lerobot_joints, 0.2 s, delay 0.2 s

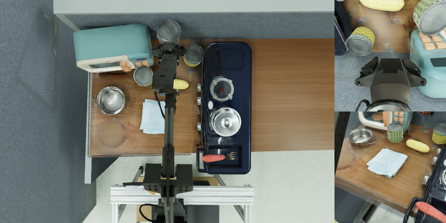R joints -2 41 -36 3 61 178, 522 -8 107, 38 -1 -92, 1 100 -1, 51. Camera 348 -10 748, -2 2 -100, -2 -100 -2
{"j1.pos": -1.9, "j2.pos": 41.3, "j3.pos": -36.4, "j4.pos": 3.5, "j5.pos": 60.9, "j6.pos": 177.5, "grip.pos": 100}

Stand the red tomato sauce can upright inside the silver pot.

{"j1.pos": -1.6, "j2.pos": 33.8, "j3.pos": -16.2, "j4.pos": 3.6, "j5.pos": 33.2, "j6.pos": 177.1, "grip.pos": 99}
